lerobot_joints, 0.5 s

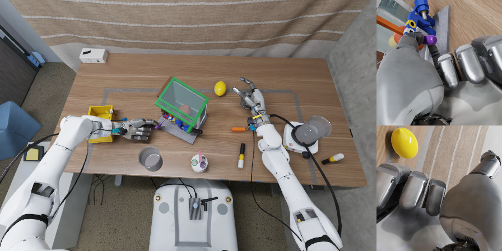R joints -47 -29 -21 -73 36 15 -1, 673 -196 154, 49 87 4, -79 43 43, 96, tips -68 -109 236, -69 -225 235, -26 -143 137, -5 -145 133, 14 -152 126. L joints 29 49 33 -80 -63 59 -27, 514 158 82, -8 -99 8, 2 -8 -100, 10, tips -55 159 213, -56 180 216, -29 154 120, -8 155 117, 11 162 110. Camera 146 2 863, 42 2 -91, 2 -100 -2
{"right_j1.pos": -47.2, "right_j2.pos": -29.2, "right_j3.pos": -21.5, "right_j4.pos": -73.2, "right_j5.pos": 35.9, "right_j6.pos": 14.5, "right_j7.pos": -0.8, "right_grip.pos": 100, "right_thumb_x.pos": -68.2, "right_thumb_y.pos": -109.3, "right_thumb_z.pos": 235.7, "right_index_x.pos": -69.2, "right_index_y.pos": -224.6, "right_index_z.pos": 234.7, "right_middle_x.pos": -25.7, "right_middle_y.pos": -143.5, "right_middle_z.pos": 137.5, "right_ring_x.pos": -4.9, "right_ring_y.pos": -145.4, "right_ring_z.pos": 133.5, "right_little_x.pos": 14.4, "right_little_y.pos": -152.1, "right_little_z.pos": 125.5, "left_j1.pos": 29.4, "left_j2.pos": 49.5, "left_j3.pos": 33.4, "left_j4.pos": -79.9, "left_j5.pos": -63.2, "left_j6.pos": 59.5, "left_j7.pos": -26.8, "left_grip.pos": 11, "left_thumb_x.pos": -54.7, "left_thumb_y.pos": 159.4, "left_thumb_z.pos": 213.2, "left_index_x.pos": -56.2, "left_index_y.pos": 180.1, "left_index_z.pos": 215.7, "left_middle_x.pos": -29.0, "left_middle_y.pos": 153.7, "left_middle_z.pos": 120.4, "left_ring_x.pos": -8.1, "left_ring_y.pos": 155.3, "left_ring_z.pos": 117.4, "left_little_x.pos": 11.5, "left_little_y.pos": 161.5, "left_little_z.pos": 109.9}

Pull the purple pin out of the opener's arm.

{"right_j1.pos": -47.2, "right_j2.pos": -29.2, "right_j3.pos": -21.5, "right_j4.pos": -73.2, "right_j5.pos": 35.9, "right_j6.pos": 14.5, "right_j7.pos": -0.8, "right_grip.pos": 100, "right_thumb_x.pos": -68.2, "right_thumb_y.pos": -109.3, "right_thumb_z.pos": 235.7, "right_index_x.pos": -69.2, "right_index_y.pos": -224.6, "right_index_z.pos": 234.7, "right_middle_x.pos": -25.7, "right_middle_y.pos": -143.5, "right_middle_z.pos": 137.5, "right_ring_x.pos": -4.9, "right_ring_y.pos": -145.4, "right_ring_z.pos": 133.5, "right_little_x.pos": 14.4, "right_little_y.pos": -152.1, "right_little_z.pos": 125.5, "left_j1.pos": 38.0, "left_j2.pos": 48.3, "left_j3.pos": 21.2, "left_j4.pos": -88.8, "left_j5.pos": -85.8, "left_j6.pos": 67.6, "left_j7.pos": 4.2, "left_grip.pos": 4, "left_thumb_x.pos": -54.8, "left_thumb_y.pos": 159.1, "left_thumb_z.pos": 213.4, "left_index_x.pos": -56.2, "left_index_y.pos": 180.1, "left_index_z.pos": 215.7, "left_middle_x.pos": -29.0, "left_middle_y.pos": 153.7, "left_middle_z.pos": 120.4, "left_ring_x.pos": -8.1, "left_ring_y.pos": 155.3, "left_ring_z.pos": 117.4, "left_little_x.pos": 11.5, "left_little_y.pos": 161.5, "left_little_z.pos": 109.9}
